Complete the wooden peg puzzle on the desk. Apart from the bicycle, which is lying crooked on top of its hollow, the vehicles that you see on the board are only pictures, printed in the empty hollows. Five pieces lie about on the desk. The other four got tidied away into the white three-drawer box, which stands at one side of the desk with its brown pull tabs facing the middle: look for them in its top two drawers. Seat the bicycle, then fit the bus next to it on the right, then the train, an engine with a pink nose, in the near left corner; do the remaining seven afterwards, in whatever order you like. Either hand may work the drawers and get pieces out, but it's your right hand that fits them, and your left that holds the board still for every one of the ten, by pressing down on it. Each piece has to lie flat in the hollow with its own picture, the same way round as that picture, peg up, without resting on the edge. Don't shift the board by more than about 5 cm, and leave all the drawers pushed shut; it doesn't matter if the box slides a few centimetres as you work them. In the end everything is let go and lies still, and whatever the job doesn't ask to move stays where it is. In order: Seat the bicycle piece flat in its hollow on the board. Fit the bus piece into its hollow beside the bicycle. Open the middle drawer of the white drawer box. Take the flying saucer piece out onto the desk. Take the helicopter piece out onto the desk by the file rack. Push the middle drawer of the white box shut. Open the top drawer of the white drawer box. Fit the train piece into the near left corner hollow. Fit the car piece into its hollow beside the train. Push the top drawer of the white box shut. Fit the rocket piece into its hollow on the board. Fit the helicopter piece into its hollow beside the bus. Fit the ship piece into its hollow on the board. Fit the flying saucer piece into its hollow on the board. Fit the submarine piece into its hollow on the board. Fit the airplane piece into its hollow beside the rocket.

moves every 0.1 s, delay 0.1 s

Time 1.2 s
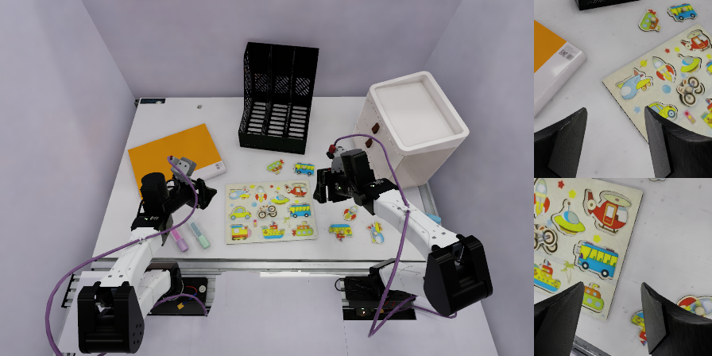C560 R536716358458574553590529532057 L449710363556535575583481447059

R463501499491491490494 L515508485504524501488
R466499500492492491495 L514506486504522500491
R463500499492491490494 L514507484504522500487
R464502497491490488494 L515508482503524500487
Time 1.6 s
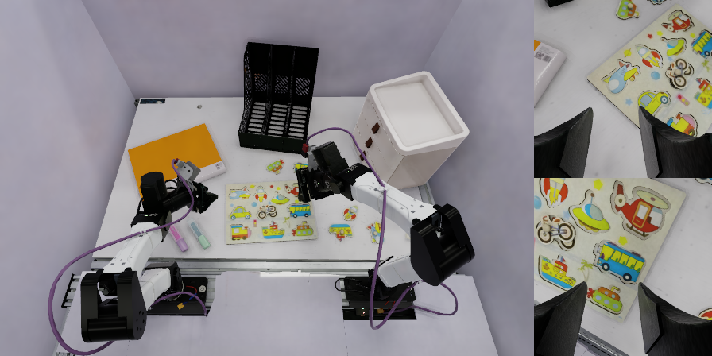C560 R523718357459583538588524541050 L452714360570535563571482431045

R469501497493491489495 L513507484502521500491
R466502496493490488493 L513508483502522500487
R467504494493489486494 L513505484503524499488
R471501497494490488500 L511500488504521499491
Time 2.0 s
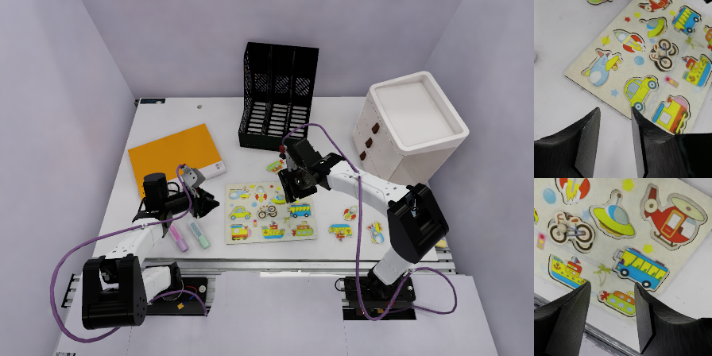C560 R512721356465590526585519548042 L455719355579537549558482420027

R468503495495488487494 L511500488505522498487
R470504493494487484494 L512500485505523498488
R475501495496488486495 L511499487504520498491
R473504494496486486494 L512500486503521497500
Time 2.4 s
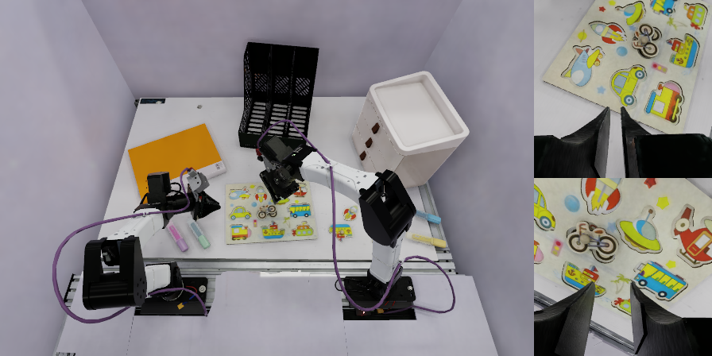C560 R499723356473595517582513556035 L457722352586538534542483411010

R482506491496487485494 L512499485503520497500
R481505494497487485500 L512500485503520496500
R487503494498490489500 L511497487502516496500
R496506493498492491500 L511498487502514495490
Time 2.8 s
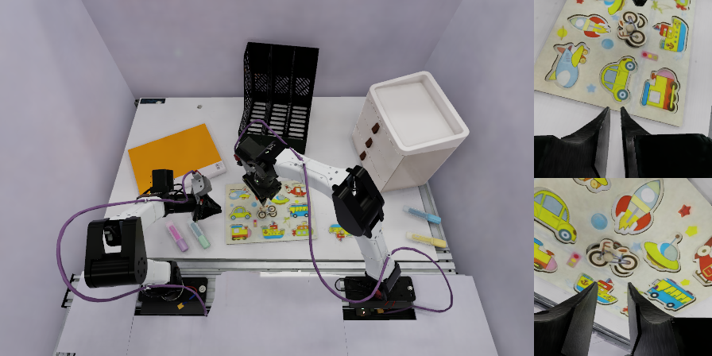C560 R491725356481597512576507564029 L458725350589539523531485406010

R502507495499495493500 L511497489502512495490
R500507499500496495500 L510498491502511494495
R497508500501496496500 L510497492501510494500
R495507500501496497500 L509495494501508494500
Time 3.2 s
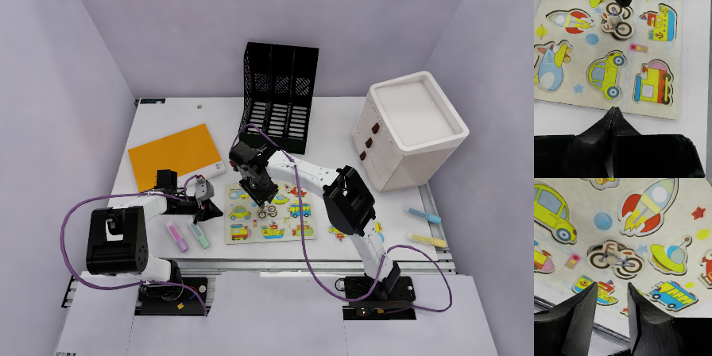C560 R490729354487599508574504567029 L459729347591540513520486403000

R494505500502496497500 L509494495501508494500
R493505501502496498500 L509493495501507494500
R492505502502496499500 L509494496500507494500
R492503502502496499500 L509493496500506494500
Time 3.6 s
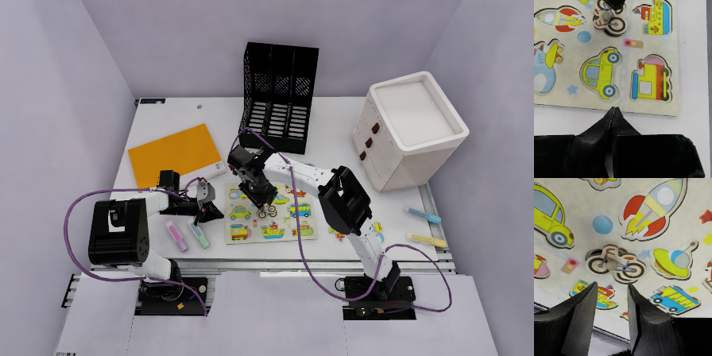C560 R490732353490599507573502568029 L460731346591540509515487402000

R492500503502496500500 L509491497500505494500
R493497503503496500500 L508489497500503494500
R493496503503497501500 L507488498500503493500
R493495504503497501500 L507488498499502493500
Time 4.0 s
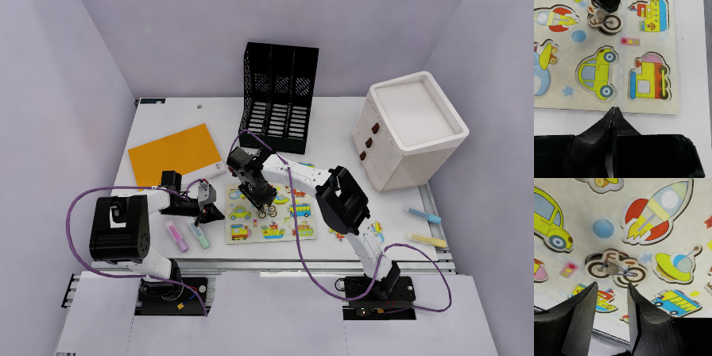C560 R490734353491599507573502569029 L460732345591540506512487402000

R493495503502497501500 L507488498499502493500
R494496503502497500500 L506489499499501494500
R497498501 L505492499499501496500
R501501499 L503496499
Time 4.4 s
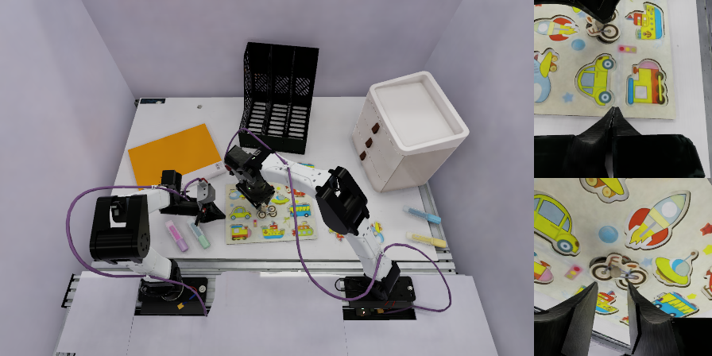C560 R488733354489599509571502570029 L461730345593537505511487401000

R504502498 L501498500
R504502498
R503501499
R502500499
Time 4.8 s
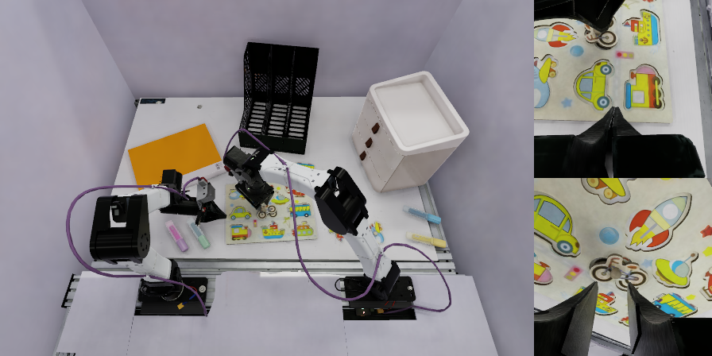C560 R488733354490599509570501571029 L462728345594534504510486401000

hold
hold
hold
hold
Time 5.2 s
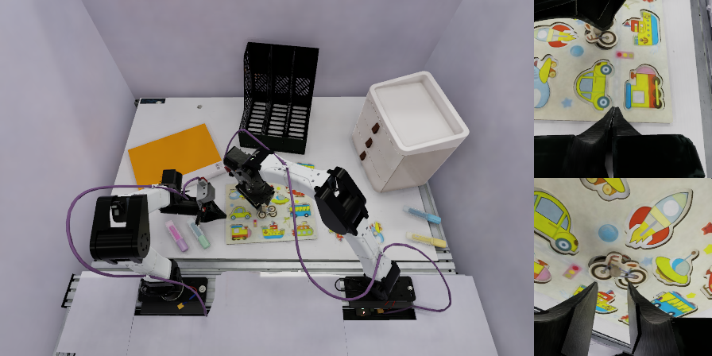C560 R488733354491599509570500571029 L462728345594534504510486401000

hold
R500504501 L499507500
R501509502500501502500 L499513500
R501513502 L498518500
R501517501 L498521500
R502516499 L498521499
R501515500 L498520497
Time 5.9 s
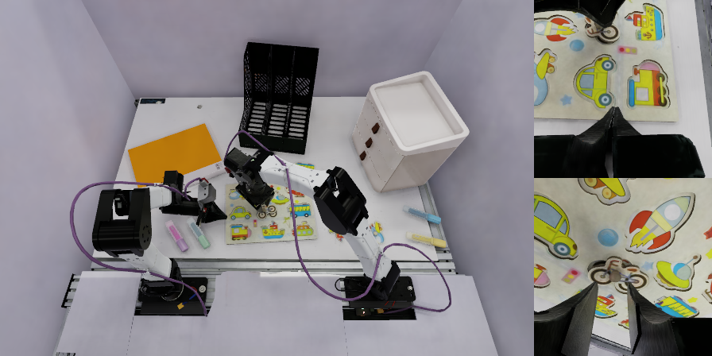C560 R488735354490599509570501571029 L462732345594534504509485402000

R501512500 L498519497
R501510500 L497518497
R502509499 L497514496
R503509498 L497511496
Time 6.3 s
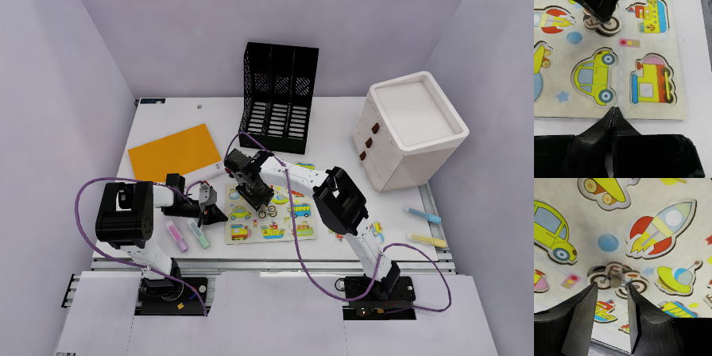C560 R488736354489599510570501571029 L462736346594533503508485401000

R503509498499500500495 L496511495502499503500
R503509498499500500495 L496511495501499504500
R503507498 L496511495501499504500
R501503499 L495511495500499505500
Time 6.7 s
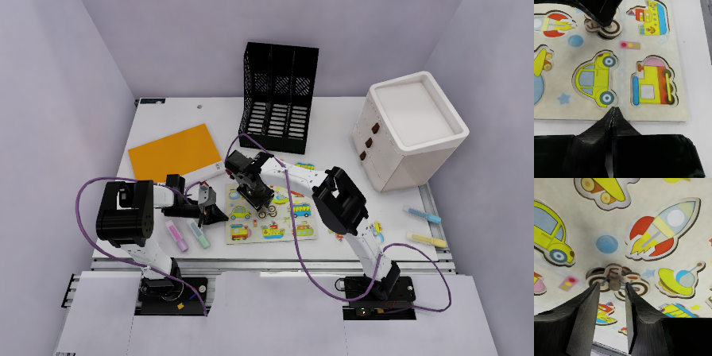C560 R488738354490599509570501571025 L463736346595531504508487401000

L495511495499499505500
L495511495499499505500
L495511495499499505500
L496511495499500506500
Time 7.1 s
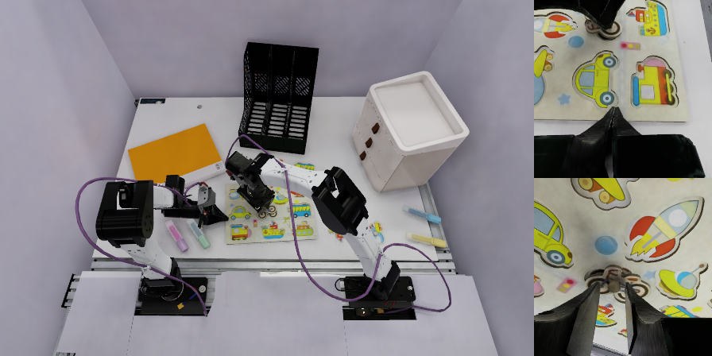C560 R489738353490599509570501571025 L463736346595530504508487401000

L496511495499500506500
L495511495498500506500
L495511496498500506500
R499499501500500500475 L495511495498500506500
R499499501500500500475 L496511495498500506500
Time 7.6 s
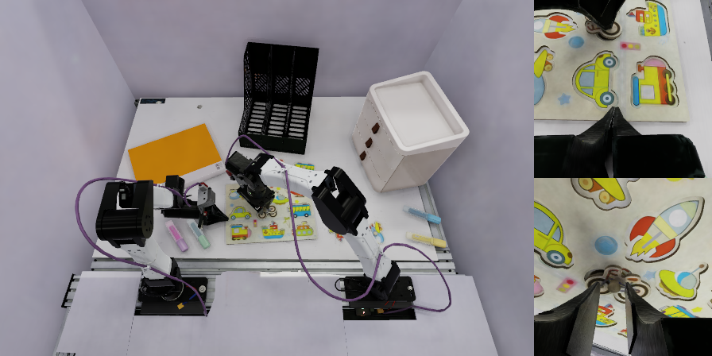C560 R489738354490599509570500571020 L463736346595530504508488401000

R499499499500501500485 L496511495498500506500
R499500499500500500488 L495511495498500506500
R499500499500500500488 L495511495498500506500
R499499499500500500488 L495511495498500506500
R499492499499508500490 L496511495498500506500
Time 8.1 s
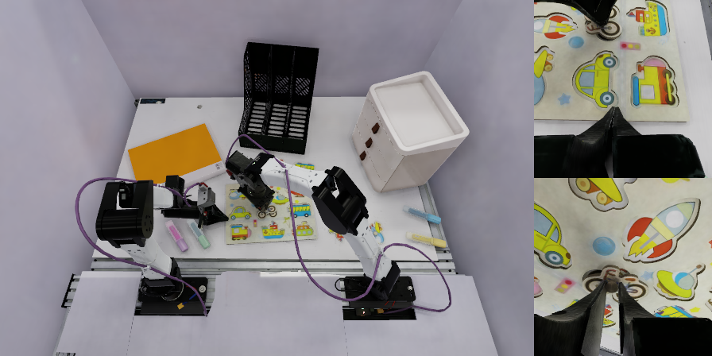C560 R489738354490599510570500571012 L463736346595530504508488401000

R500485500499513500490 L496511495498500506500
R501484500499515500490 L496511495498500506500
R501481501500519500490 L495511495498499506500
R502480503500523500490 L495511495498499506500
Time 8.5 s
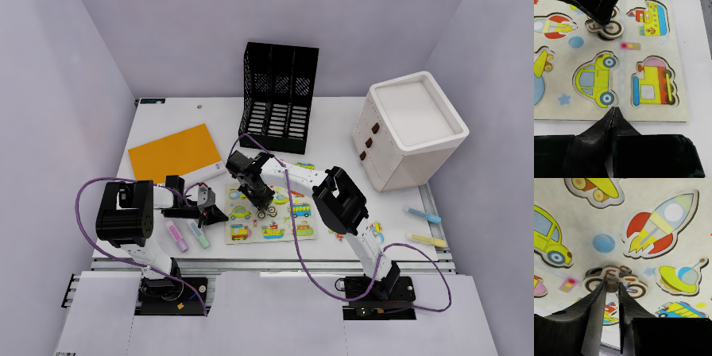C560 R489738353490599509574501567012 L463736346595530504508488401000

R502478505501527500490 L495511495498499506500
R503477507501530500490 L496511495498500506500
R504481508502531500490 L496511495498500506500
R505485509502531499490 L496511495498500506500
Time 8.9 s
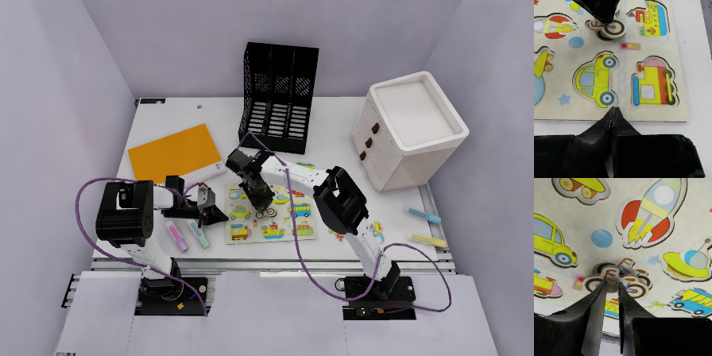C560 R488736353492599509587503549012 L463736346595529504508488401000

R505489508503523499490 L495511495498499506500
R504492507503516499490 L495511495498499506500
R504495507503510499490 L496511495498500506500
R504495507503507499490 L496511495497500506500
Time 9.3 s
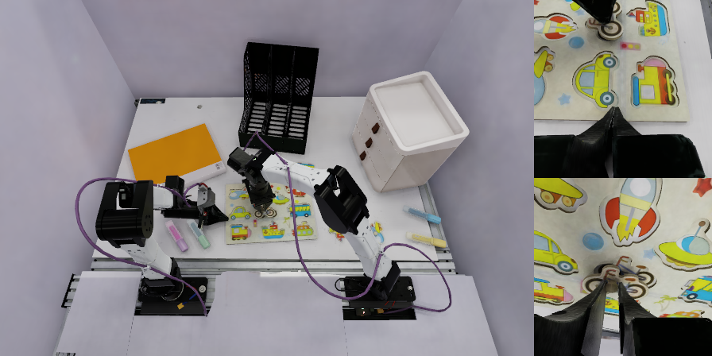C560 R488736353494599510595502532012 L463736346595529505508488401000

R505495507503505499490 L496511495497500506500
R505495507503504498490 L495511496498500506500
R506495506503504498490 L495511496497500507500
R506495506503503498490 L495511496497500507500
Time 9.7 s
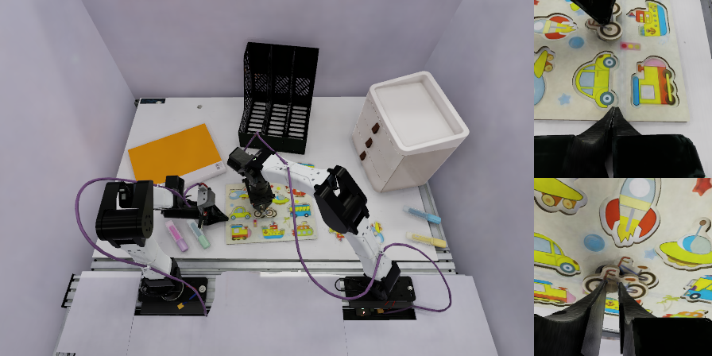C560 R488736353494599510595503530012 L463736346596529505508489401000

R506495506503503498490 L496511495497500506500
R506495505502503498490 L496510495497500506500
R505495504502502499490 L496510496497500506500
R503495502 L495511496497499506500
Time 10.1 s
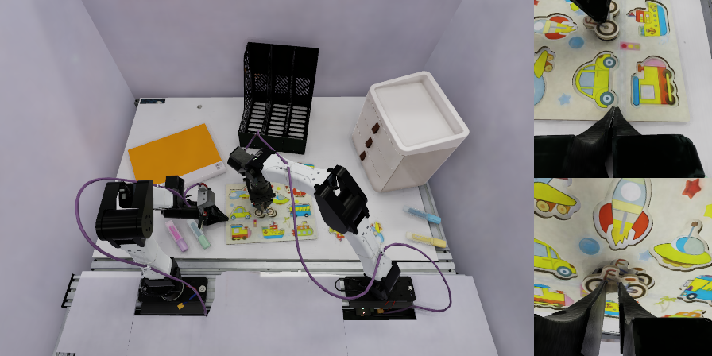C560 R489736355495599512596501528012 L463736346596529505508489401000

R502495500 L495511496497499506500
R500495498 L495511496497499506500
R500495498 L496511495497500506500
R500496498 L496511495498500506500
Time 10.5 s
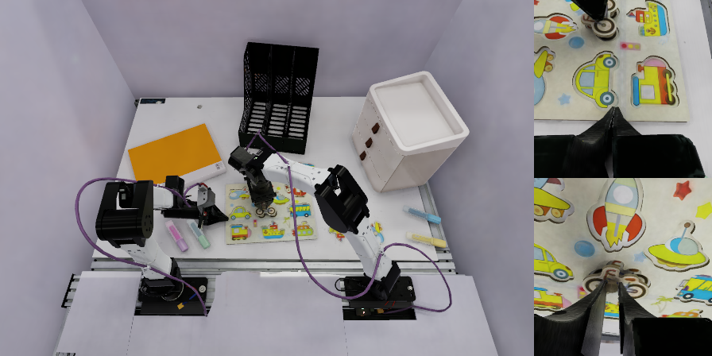C560 R489736355496599513596500527012 L463736346596529505508489401000

R499497499 L496511495497500506500
R499499499 L496511495497500506500
L495511495497500507500
R500502498 L495511496497500507500
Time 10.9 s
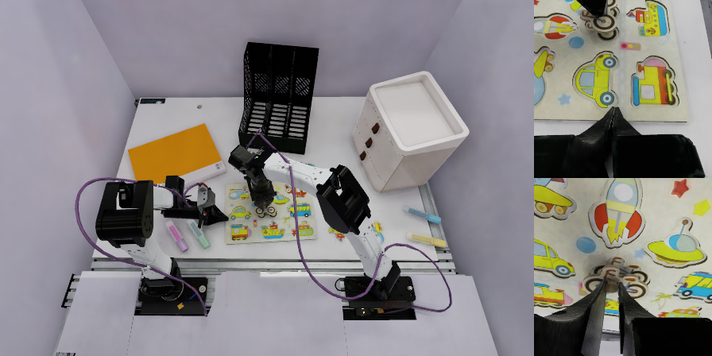C560 R489734355496599513596500527012 L463736346596529505508489401000

R500502498 L495511496497500506500
R500502498 L496510496497500506500
R500502499 L496510496497500506500
L496511495497500506500
L495511496497499506500
L495511496497499506500
R501503499 L496511496497500506500
R502506498 L496511495497500506500
R502506499 L496511495497500506500
R499504501 L495511496497499506500
R496502504502499503490 L495511496497499506500
R495502504502499503490 L495511495497500506500
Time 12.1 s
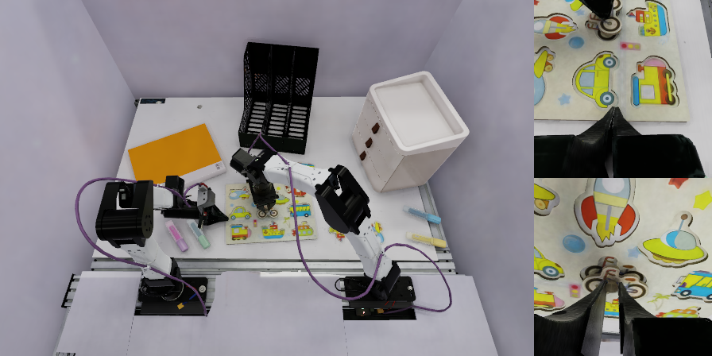C560 R491737354498599511596499527012 L463736346596529505508489401000

R495502504502500503490 L496511495497500506500
R495499504502500503490 L496511495497500506500
R495499504502500503490 L496511495497500506500
R495498504502499502490 L495511495497500506500
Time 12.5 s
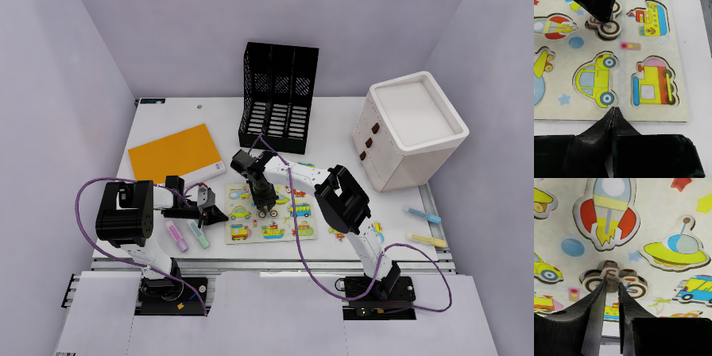C560 R491738354498599512596499527012 L463736346596529505508489401000

R495497504502499502490 L495511495497499507500
R495497504 L496511495497500506500
R495497504 L496511495497499506500
R496497504 L496511496497500506500
R496497504 L495511496497499506500
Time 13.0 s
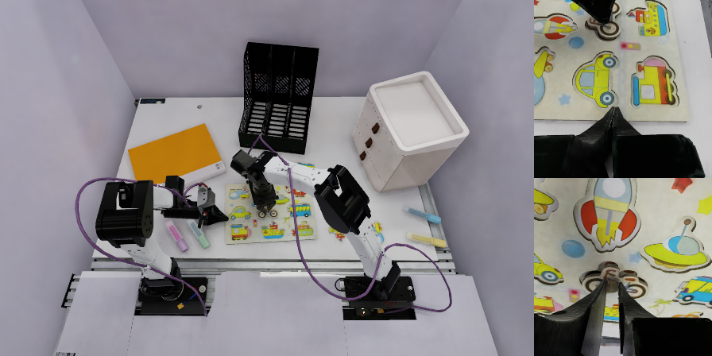C560 R491738354498599512596499527012 L463736346596529505508489401000

R497497503 L495511496497499506500
R498497502 L495511495497499506500
R498497502 L496511495497500506500
R499497502 L496511495497500507500
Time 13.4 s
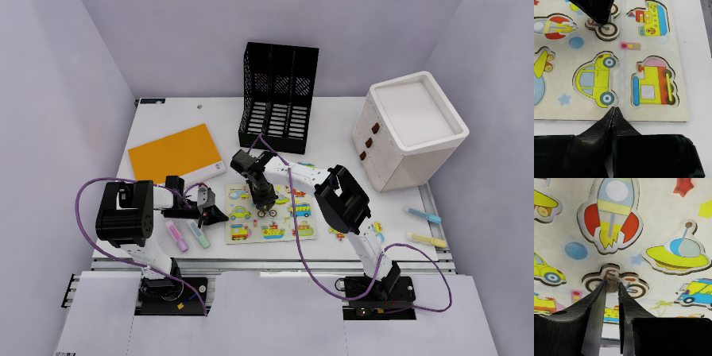C560 R491738354497599513596500527012 L463736346596529505508489401000

R499498502 L496511495497500507500
R499498501 L495511496497499506500
R498498501 L495510496497499506500
R498498501 L495510496497499506500
R499498501 L496511495497500506500
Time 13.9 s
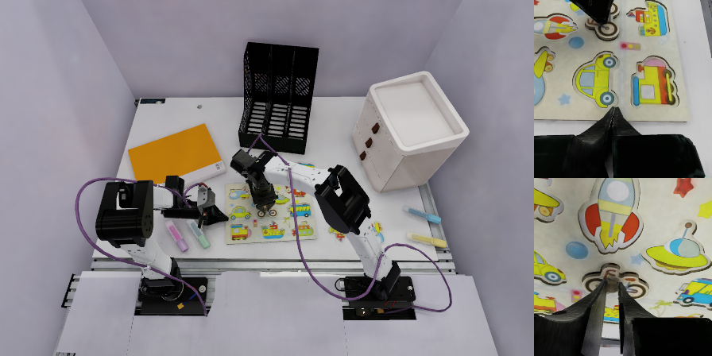C560 R491738355496599513596500527012 L463736346596529505508489401000

L496511495497500506500
L496511495497500506500
L495511496497499506500
R501504499499500499490 L495511496497499506500
R502508499 L496511496497499506500
R503511498498500498490 L496511495497500506500
R503513498498500497490 L496511496497500506500
R503515497497500497490 L495511496497500506500
R504516497497500497490 L495511496497499507500
R504516497497500496490 L496511495497500506500
R503514497497500497490 L496511495497500506500
R503512497498500497490 L496510496497500506500
R503512498498500497490 L495511496497499506500
R503512497498500497490 L495511496497499506500
R503512498498501497490 L495511496497499506500
R503512498498501497490 L496511495497500507500
R503512498498501497490 L496511495497500507500
R504512498498501497490 L496511495497500506500
R503512498498501497490 L495510496497499506500
R503512498498501497490 L495510496497499506500
R503511498498500498490 L495511496497499506500
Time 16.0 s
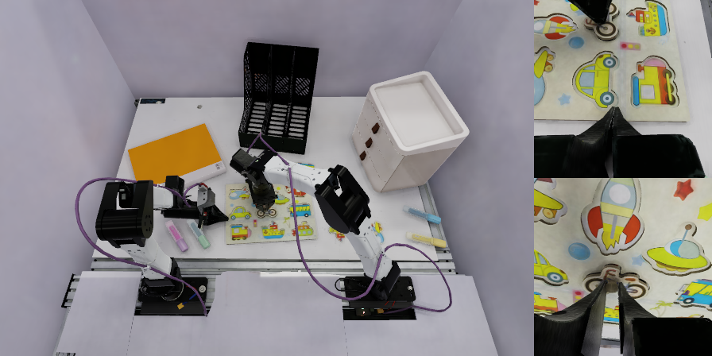C560 R490738355496599513596500527012 L463736346596529505508489401000

R503507498 L496511495497500506500
R502505499 L496511495497500506500
R501505498 L496511495497500506500
R502505498 L495511496497499506500
R501505498 L495511496497499506500
R501505498 L496511495497499506500
R501505498 L496511495497500506500
R502505498 L496511495497500507500
R502505498 L495511496497500507500
R501505498 L495511496497499506500
R501504498 L495510496497499506500
R501505498499500499524 L496510495497499506500
R501504498499500499524 L496511495497500506500
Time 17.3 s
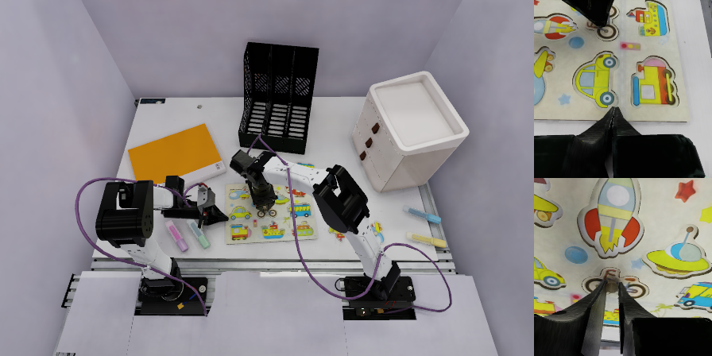C560 R490739355497599513596499527013 L463736346596529505508489401000

R502504498499500499522 L496511496497500506500
R507505499499501497500 L495510496498500506500
R508504499499501497500 L495511495497499506500
R508505499499501497500 L495511495497499506500
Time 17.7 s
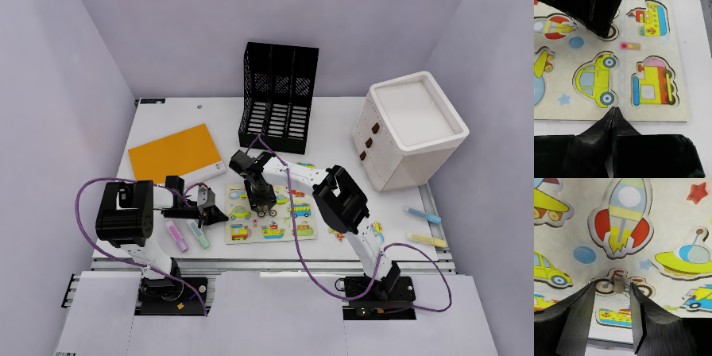C560 R489739354495599512596502528034 L463736346596529505508489401000

R508505499499501497500 L496511495497500506500
R508493499499501497500 L496511495497500506500
R508481499499501496500 L496511495497500506500
R508469499499501497500 L495511495497500507500
R507457500500501497500 L495511495497500507500
R512457511501493498500 L495511495497500506500
R518461520501486498500 L496510495497500506500
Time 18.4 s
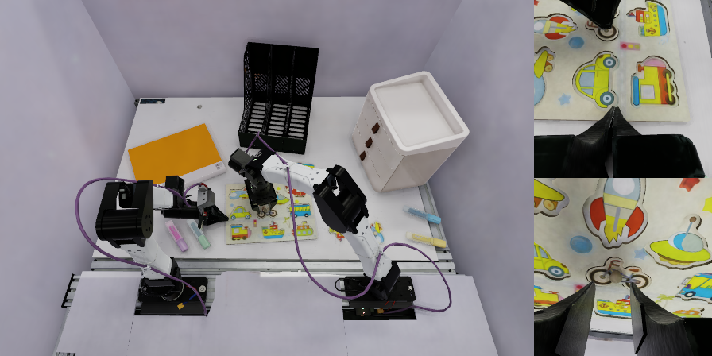C560 R490736354498599510596499528035 L463736346596529505508489401000

R526470527501479496500 L496510495497500506500
R530476531500475496500 L496511495497500506500
R530481530500472495500 L495511496497499506500
R528483529500470495500 L496511496497499506500
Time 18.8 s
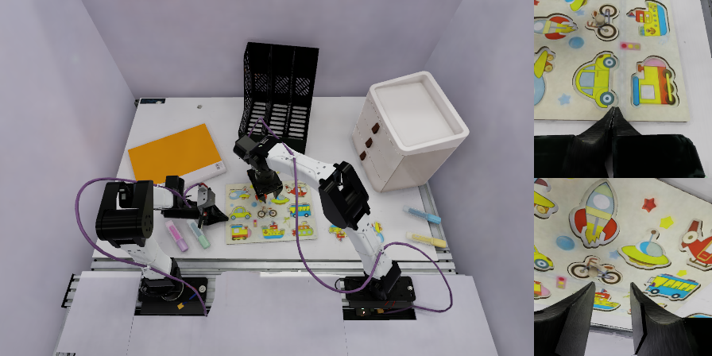C560 R496731362499599510591497542035 L463736346596529505508489401000

R527482528500469496500 L496511495497500506500
R525481529500469496500 L496511495497500506500
R526480530501469497496 L495511496497499506500
R526480530501469497500 L495511496497499506500
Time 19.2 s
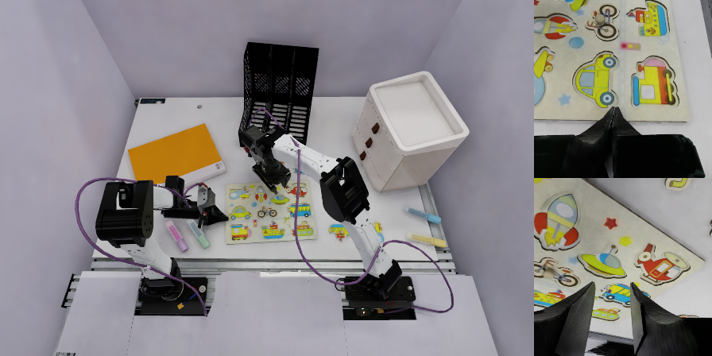C560 R502731369501600509579494562035 L463736346596529505508489401000

R526481529501469497495 L495511495497500506500
R525480530502469497500 L496511495497500507500
R525481531502469497500 L496511495497500507500
R525481531502469496500 L496511495497499506500
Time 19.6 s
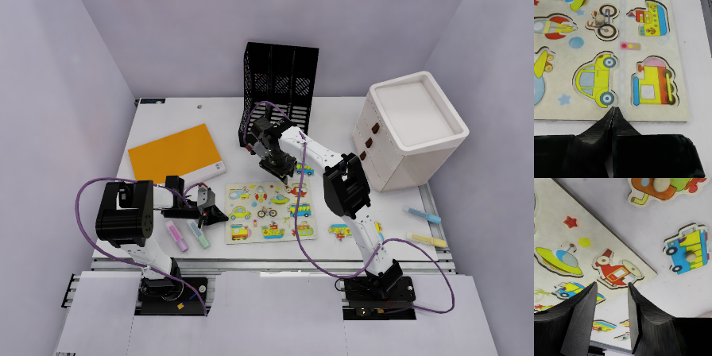C560 R511730379502600509557492582030 L463736346596529505508489401000

R525480532503469496500 L495510496497499506500
R526480532503469496500 L495510496497499506500
R525484530504470497500 L495511496497500506500
R522487529504473497500 L496511495497500506500
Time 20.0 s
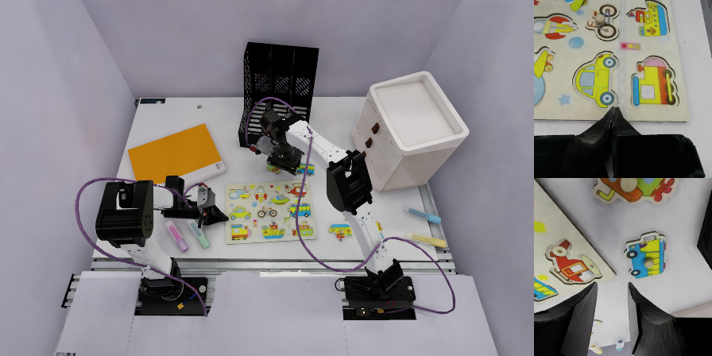C560 R518729387502600510533490594030 L463736346596529505508489401000

R517489525504477498500 L496511495497500506500
R511495518504483499500 L496511495497500506500
R505500511503489500500 L495511496497499506500
R503503506502493500500 L495511496497499506500
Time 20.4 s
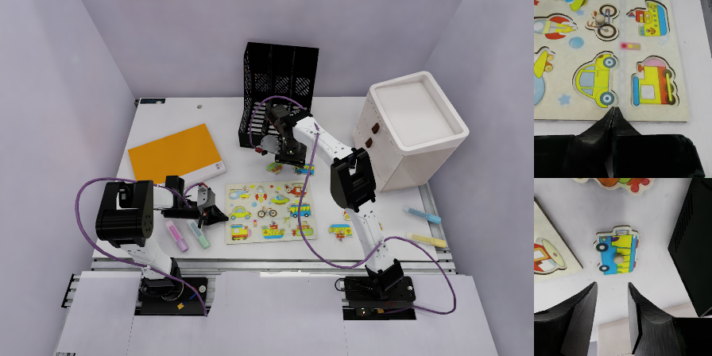C560 R523730393502599512514488598030 L463736346596529505508489401000

R502501505502495501500 L496511495497500506500
R501499506503497501500 L496511495497500506500
R502499505502498501500 L496511495497500507500
R502499505502498501500 L495511495497499507500
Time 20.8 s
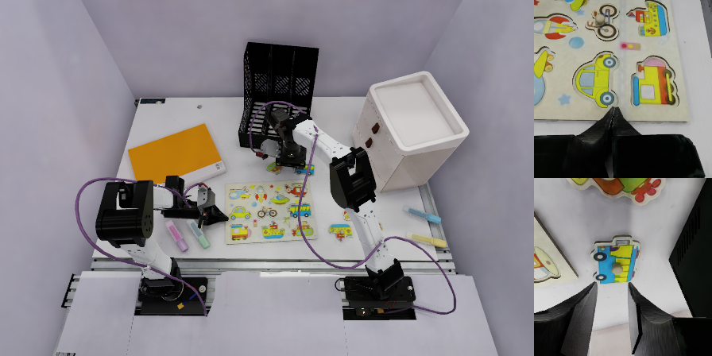C560 R524734394502599512510488599030 L463736346596529505508489401000

R503499505502498501500 L495511496497499506500
R503498503 L495510496497499506500
R503495503 L496510496497500506500
R503492504 L496511495497500506500
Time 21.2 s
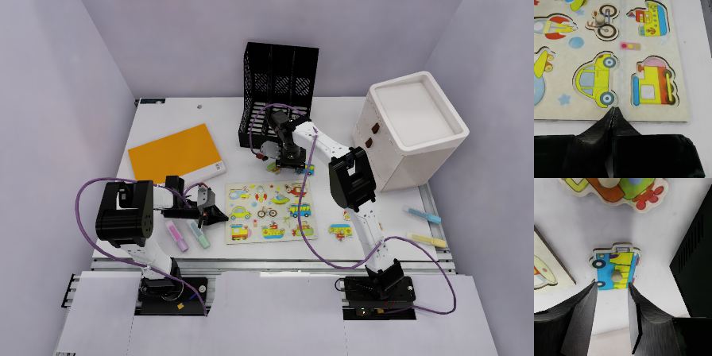C560 R524736394502599512509488599030 L463736346596529505508489401000

R503491503 L496511495497500506500
R503491503 L495511496497499506500
R504491502 L495511496497499506500
R503491502 L496511495497499506500
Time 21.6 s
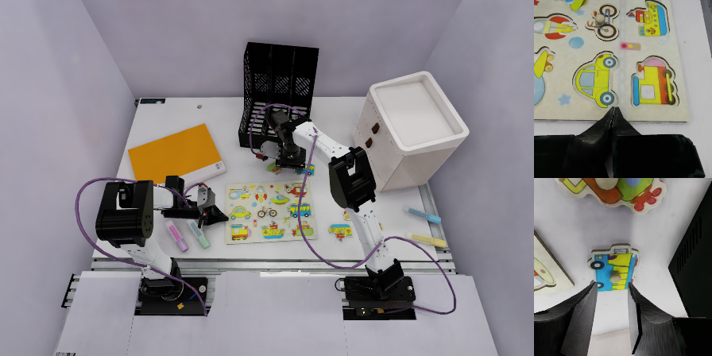C560 R524736395502599513508487599030 L463736346596529505508489401000

R502491501 L496511495497500506500
R500491500 L496511495497500506500
R499492500 L495511495497500507500
R499492499 L495511496497499507500
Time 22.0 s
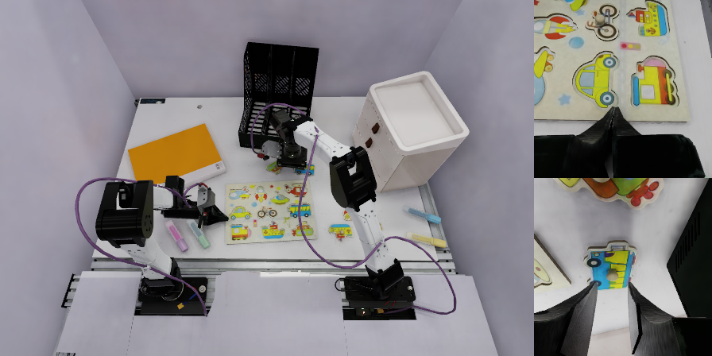C560 R525736395502599513508487599030 L463736346596529505508489401000

R499492499 L495511496497499506500
R499492499 L496510495497500506500
R499492499 L496510495497500506500
R499493500 L496510495497500506500
R499495500 L495510496497499506500
R499498500 L495511496497499506500
L496511495497500506500
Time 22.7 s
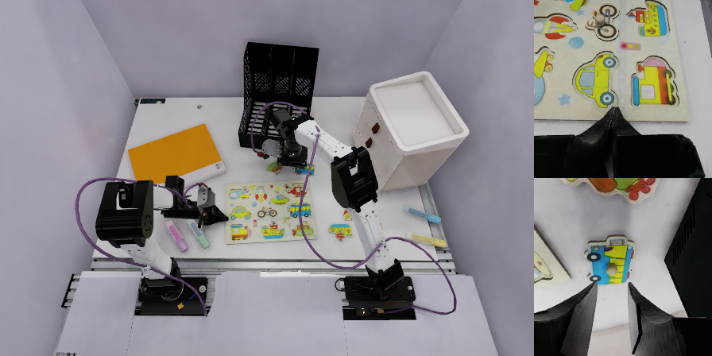C560 R525734395501599514508486599030 L463736346596529505508489401000

L496511495497500506500
L496511495497500506500
R503507501 L495511495497499506500
R506513502 L495511496497499506500
R506517502 L496511495497500507500
R504518504 L496511495497500507500
R501513507 L496511495497500506500
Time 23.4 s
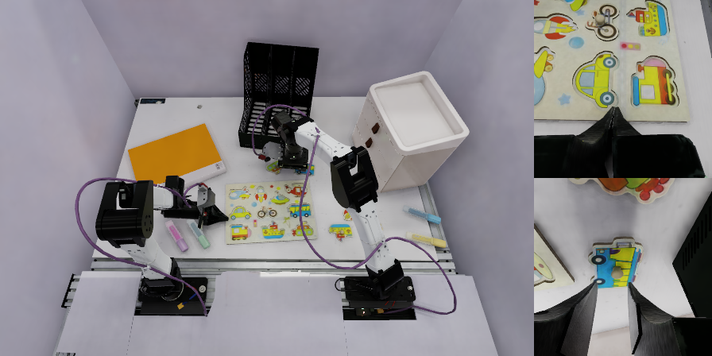C560 R526736394502599512508488599030 L463736346596529505508489401000

R500511508 L495510496497499506500
R500509507 L495510496497499506500
R501508505 L495511496497499506500
R501507505 L496511496497500506500
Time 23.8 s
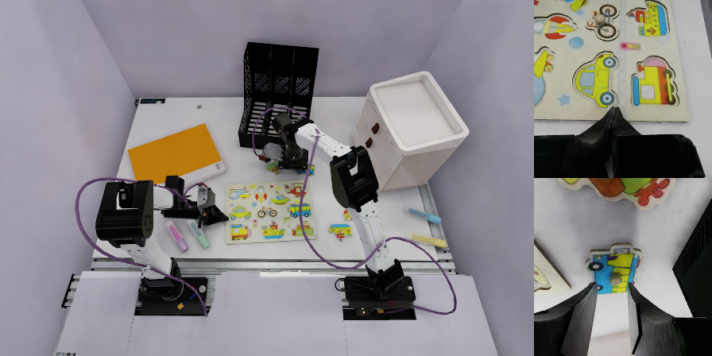C560 R526738394502599513508487599030 L463736346596529505508489401000

R501507504 L496511495497500506500
R501506504501500500495 L496511495497500506500
R501506504501500500495 L495511496497499506500
R502506503 L495511496497499506500
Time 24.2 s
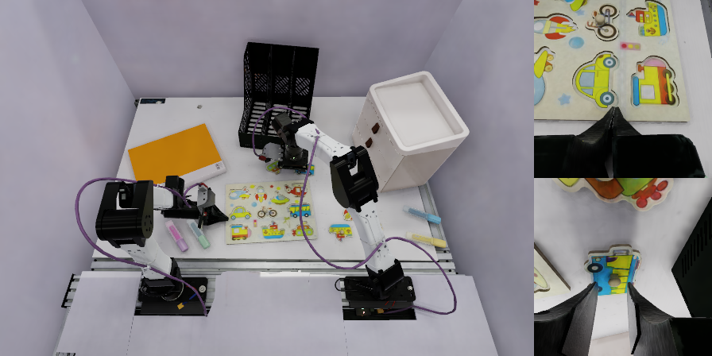C560 R526739395501599513508486599027 L463736346596529505508489401000

R502505502 L496511495497500506500
R501504501 L496511495497500507500
R500503500 L496511495497500507500
R500503499 L495511496497499506500
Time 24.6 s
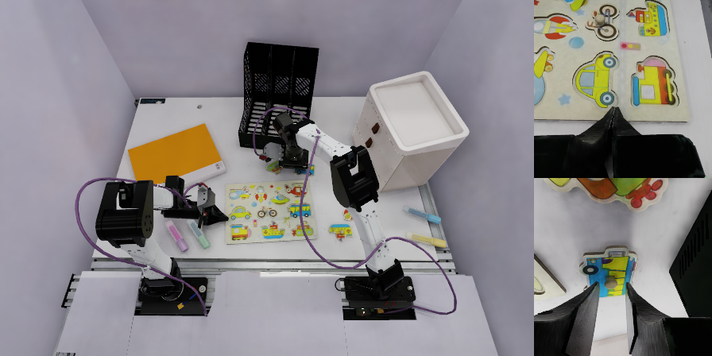C560 R526739396501599514508486599026 L463736346596529505508489401000

R500503499 L495510496497499506500
R500503499 L495510496497499506500
R500503499 L496511495497500506500
R500503499 L496511495497500506500
R500503499499500500474 L496511495497500506500
R500503499499500500474 L495511496497499506500
R500503499499500500485 L495511496497499506500
